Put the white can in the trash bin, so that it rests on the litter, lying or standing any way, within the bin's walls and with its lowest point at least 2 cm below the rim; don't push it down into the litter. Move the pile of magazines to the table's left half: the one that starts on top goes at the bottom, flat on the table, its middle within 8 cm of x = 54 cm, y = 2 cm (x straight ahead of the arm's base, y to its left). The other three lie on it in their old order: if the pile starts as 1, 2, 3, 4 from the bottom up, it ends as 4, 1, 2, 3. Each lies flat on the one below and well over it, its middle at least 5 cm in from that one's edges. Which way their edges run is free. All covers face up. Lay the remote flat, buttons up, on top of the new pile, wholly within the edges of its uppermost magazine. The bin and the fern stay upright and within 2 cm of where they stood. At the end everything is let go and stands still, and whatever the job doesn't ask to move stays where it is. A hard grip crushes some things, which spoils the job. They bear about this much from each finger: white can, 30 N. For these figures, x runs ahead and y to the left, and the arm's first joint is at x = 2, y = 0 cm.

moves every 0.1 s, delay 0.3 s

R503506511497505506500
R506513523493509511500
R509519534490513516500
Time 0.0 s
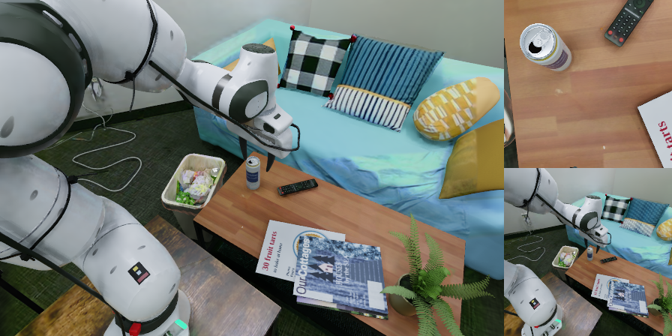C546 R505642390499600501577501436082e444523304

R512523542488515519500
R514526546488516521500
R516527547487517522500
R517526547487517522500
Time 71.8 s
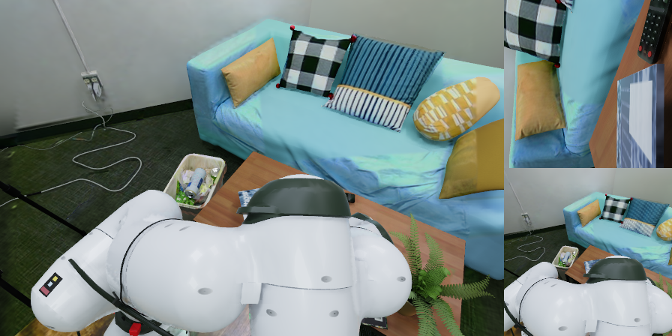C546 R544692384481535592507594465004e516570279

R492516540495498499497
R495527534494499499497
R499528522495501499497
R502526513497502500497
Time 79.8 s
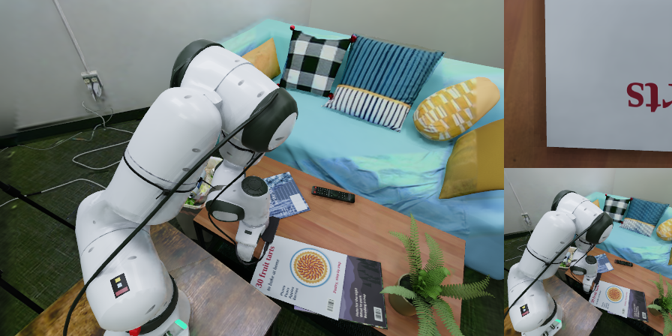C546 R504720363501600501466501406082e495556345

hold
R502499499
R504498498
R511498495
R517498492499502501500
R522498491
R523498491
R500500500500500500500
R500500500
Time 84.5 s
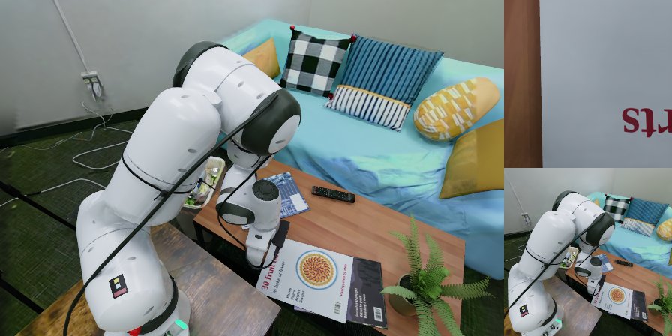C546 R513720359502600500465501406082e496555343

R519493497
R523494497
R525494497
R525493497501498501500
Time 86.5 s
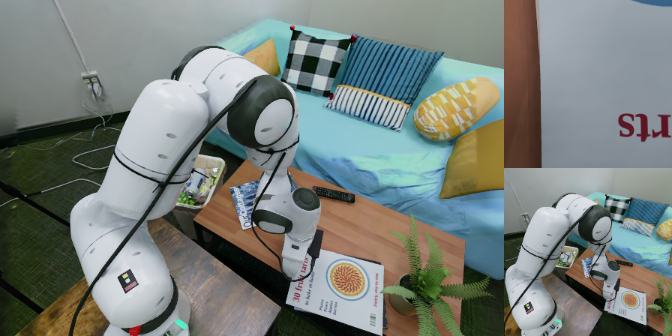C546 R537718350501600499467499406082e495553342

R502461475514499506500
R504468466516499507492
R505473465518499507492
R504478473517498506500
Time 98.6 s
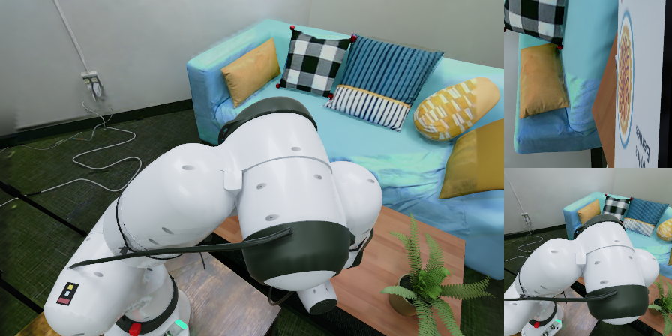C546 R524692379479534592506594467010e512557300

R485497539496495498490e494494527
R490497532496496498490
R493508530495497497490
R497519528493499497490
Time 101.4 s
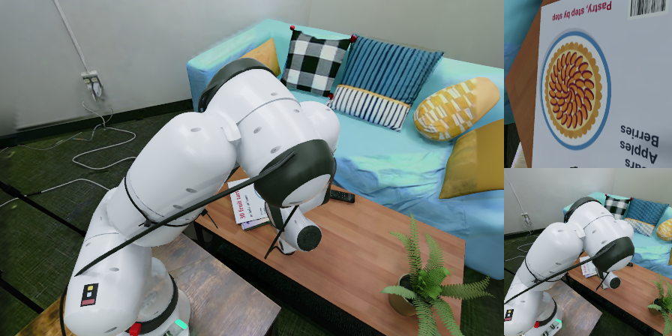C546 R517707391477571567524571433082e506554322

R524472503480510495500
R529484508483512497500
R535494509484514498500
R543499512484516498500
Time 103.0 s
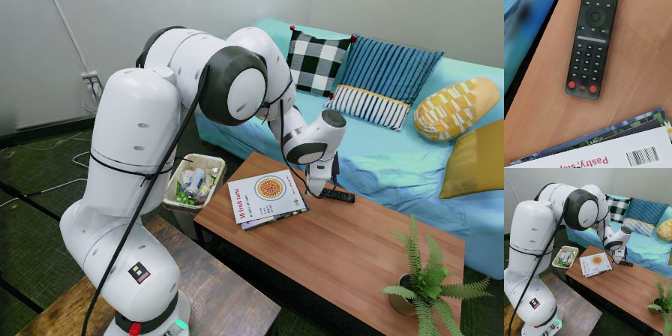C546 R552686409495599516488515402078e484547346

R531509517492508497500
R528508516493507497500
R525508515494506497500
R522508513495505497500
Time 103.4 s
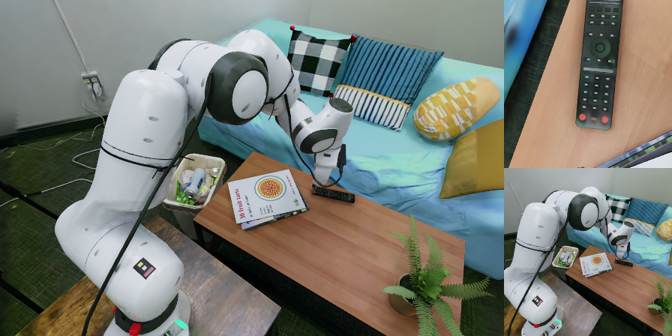C546 R560686414496600509479508403072e485553352

R521509511495504496500
R519509510495504496500
R518509510495504496500
R517508510495504497500
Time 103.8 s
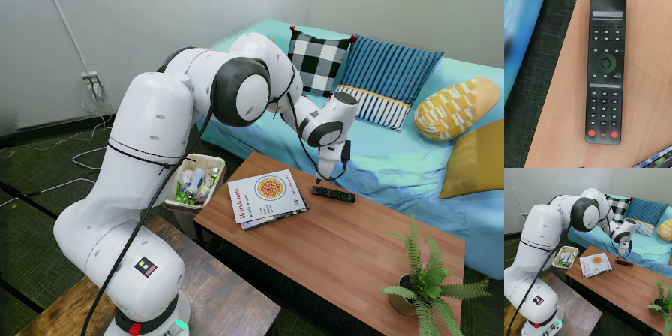C546 R564685417496600505474504404072e486557355

R515509509496503497500
R513509507497502497500
R511509505497501496500
R510509504498501496500
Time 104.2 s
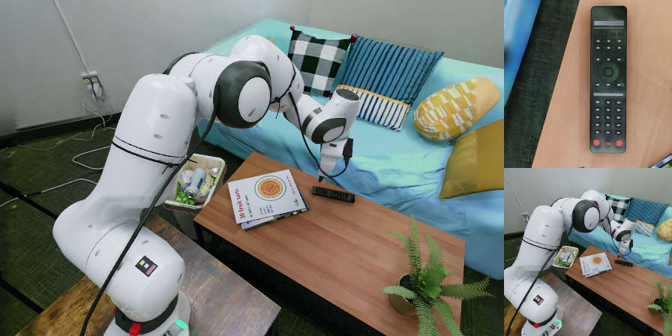C546 R567685419496600502471501404072e486559357

R509509503498501497500
R509508503498501497500
R508508503498501497500
R506506503
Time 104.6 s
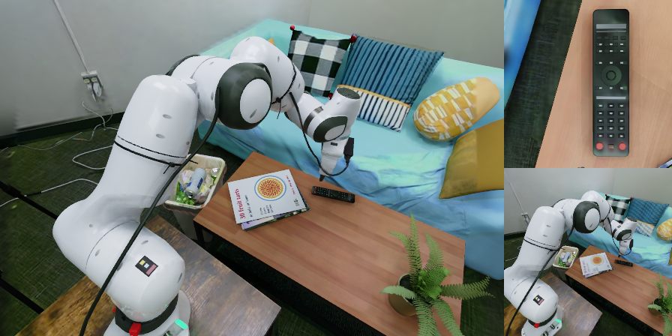C546 R568685420497600501471500404072e487561357

R503504503
R502501502
hold
R501498500
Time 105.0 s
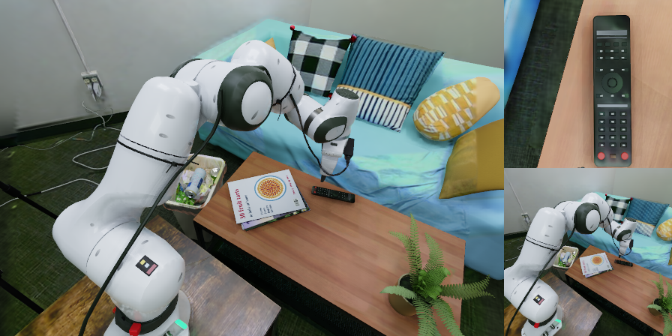C546 R569687420498600499470499405072e487563359

hold
hold
hold
R498499499
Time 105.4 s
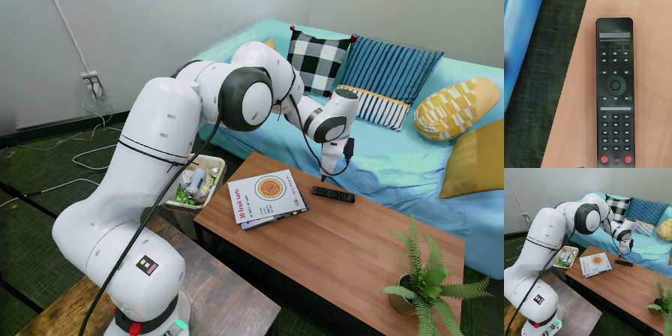C546 R570688421499600499470499405072e487564359

R498499499
R498499499
R498499499
R498499499
R498499499
R498499499
R498499499
R498499499
R498499499
R498499500
R499498500
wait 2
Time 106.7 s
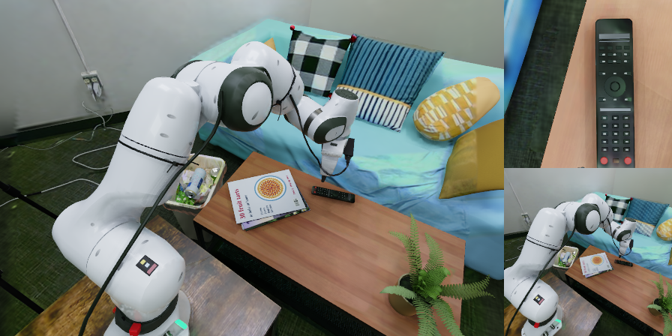C546 R570688421500600499469499405072e487563359

hold
hold
hold
R508513499
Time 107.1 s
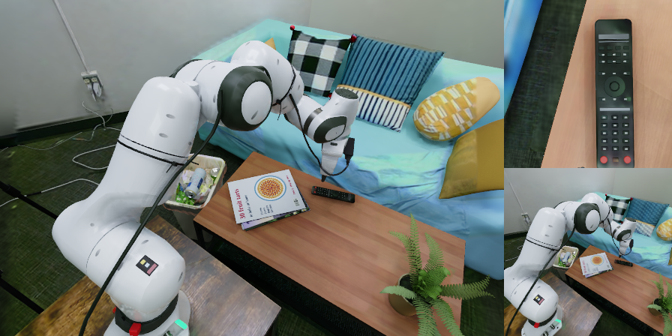C546 R570687421499600499469499405072e487563359

R517525497500499500500
R523532497
R531542498501498500500
R536547501501497500500
R536545503502497500500
R536547505502497500500
R536548506503498500500
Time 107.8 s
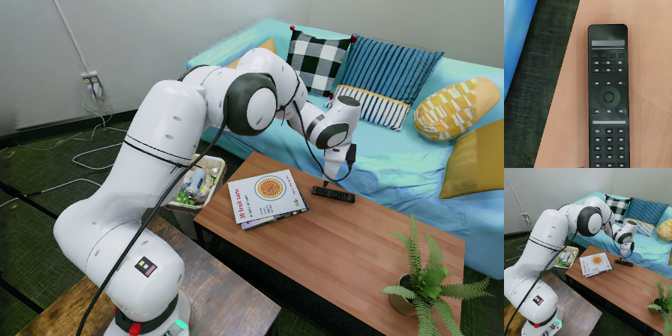C546 R573693418499600498470498405072e490567359

R532543508503498500500
R523544509503498500500
R514546511503499501500
R509538512503499501500
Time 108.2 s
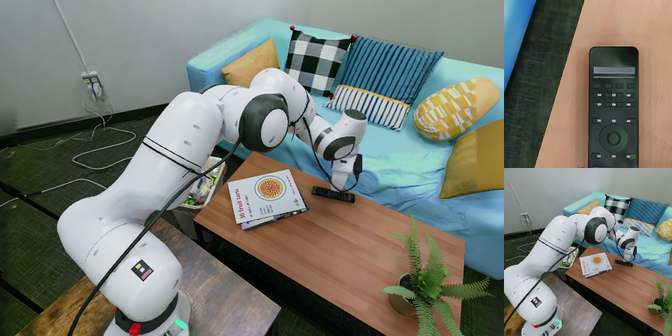C546 R581704416500600498471498404072e496578360

R507531511503499501500
R508520510503499500494
R508513508503499500494
R507509507503500501488
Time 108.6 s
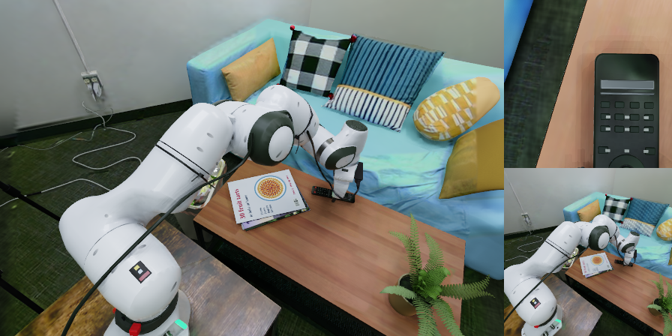C546 R584714416500600498472498404072e499587361

R506508506503500501488
R505509505503500501488
R504510505502500501488
R504509504502499501488
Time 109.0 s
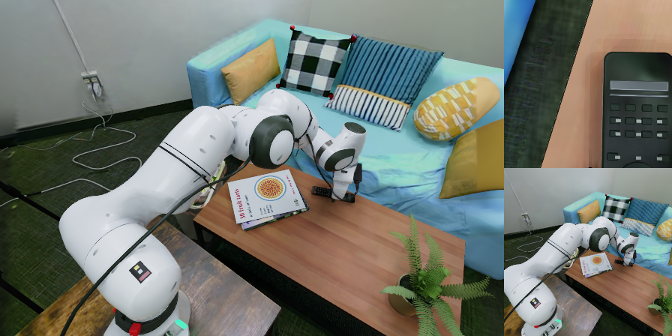C546 R585716417501600498472498404059e500590361

R503507503501499501488
R502504502501499501488
R499500501500500501488
R499500500500500501494
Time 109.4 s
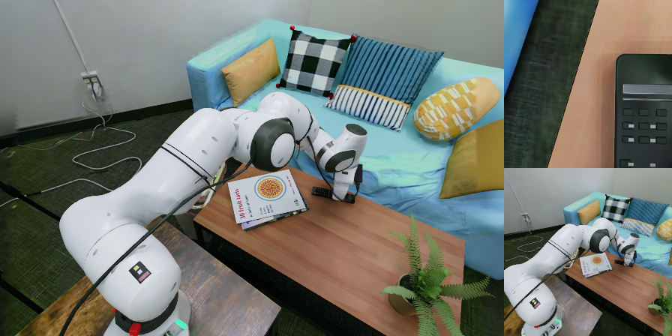C546 R585717418500600500472500404043e500591361

R497500500500500501494
R494487499500500501494
R490475499500500501504
R487462499
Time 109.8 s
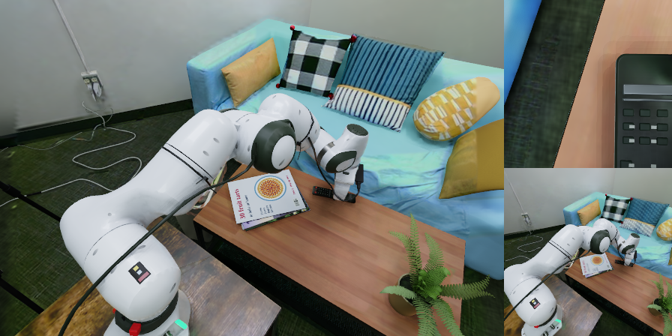C546 R586717418500600501473501404043e501592361

R483451498
R481457496
R481467493
R482479490497500502500
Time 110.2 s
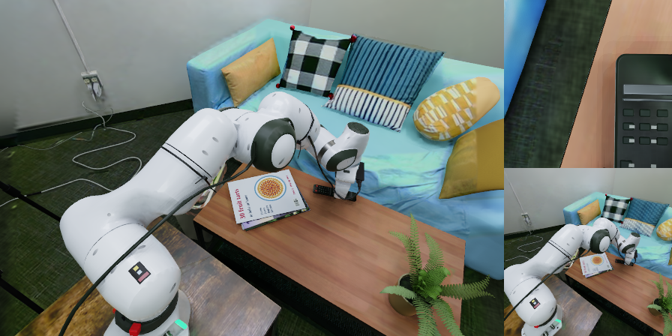C546 R587714420501600502473502404043e500590361

R485487488497500502500
R487490488497500501500
R488490490497500501500
R490490491
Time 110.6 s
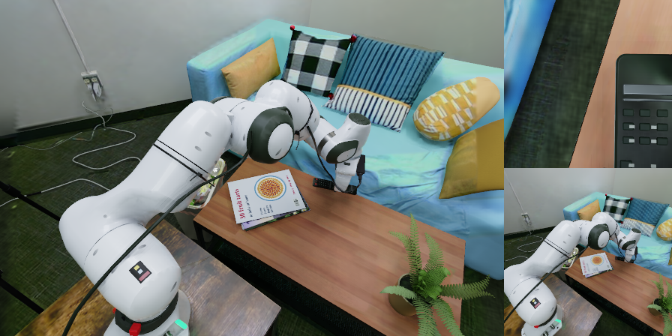C546 R585707421501600503473503404043e499584361

R491493492
R493498492
R496502493
R499504496
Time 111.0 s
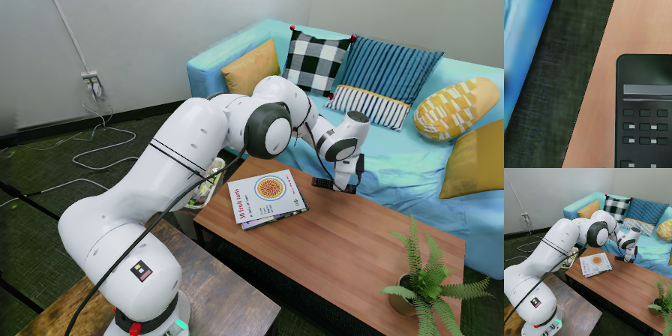C546 R583705420501600502473502404043e497581361

R501504499
R502503501
R503502503
R503501503
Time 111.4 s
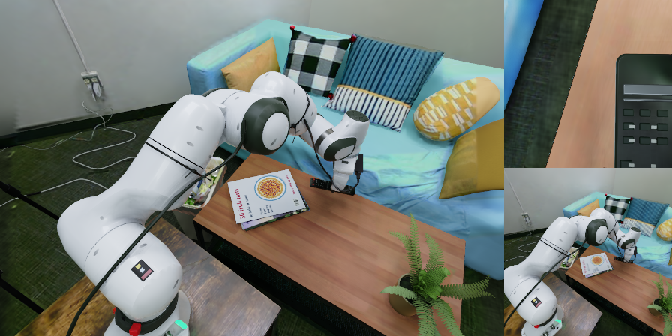C546 R581704418499600500473500404043e496579361

R503501503
R503502503
R503501503
R503502503
R502502502
R502503501
R501503501
R501503501
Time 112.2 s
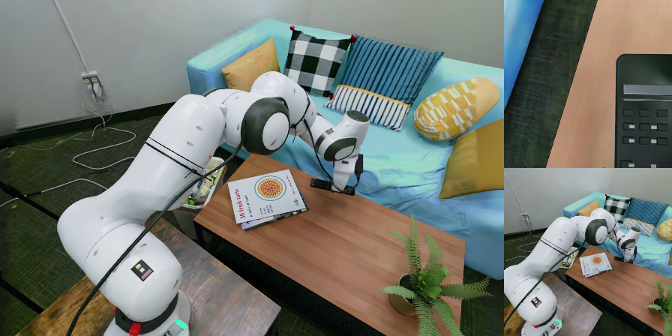C546 R582704418499600500473500404043e496579361

R501502501
hold
hold
R486499500500499500500
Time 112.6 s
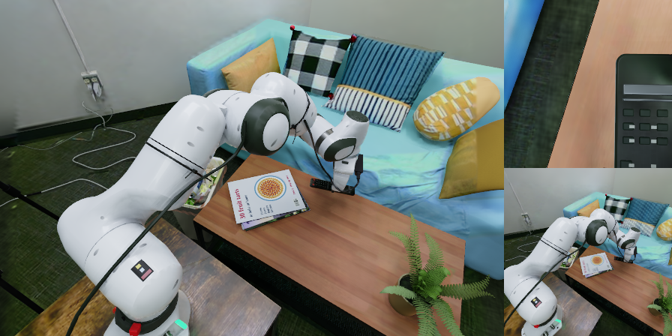C546 R582705418500600500473500404043e496580361

R470498500500498500500
R458498500500497500500
R447495498500496500500
R442491496501496500500
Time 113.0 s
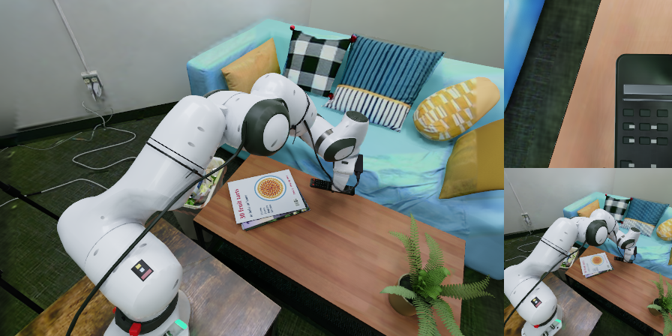C546 R581705419500600500473500404043e496580361

R441487494501497500500
R440486492501497501500
R439486491501497501500
R440486491501497501500
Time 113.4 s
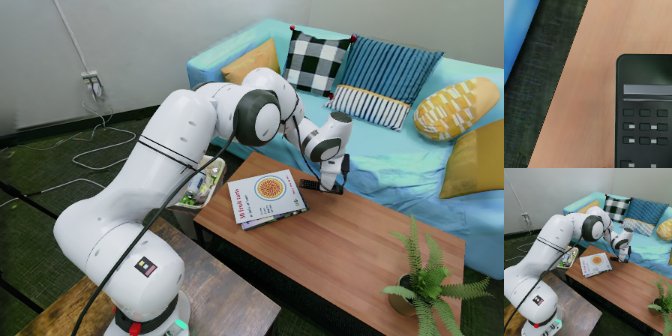C546 R570707421501600499477499403043e491576363

R440487491502497501500
R439487492502498501500
R440487492502498501500
R440487492502498501500
